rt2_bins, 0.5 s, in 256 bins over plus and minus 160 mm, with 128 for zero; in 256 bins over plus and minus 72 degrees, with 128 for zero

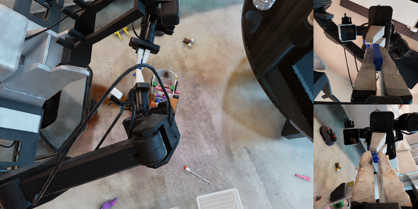R 230 48 315, -12 99 -1, 33 5 94, 5. L 239 82 314, -19 -97 -15, 94 -14 -31, 9. Camera 298 -308 987, 0 33 -94, 100 0 0

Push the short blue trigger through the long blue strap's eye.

0 129 127 128 128 128 128 205 128 128 128 128 128 128 255
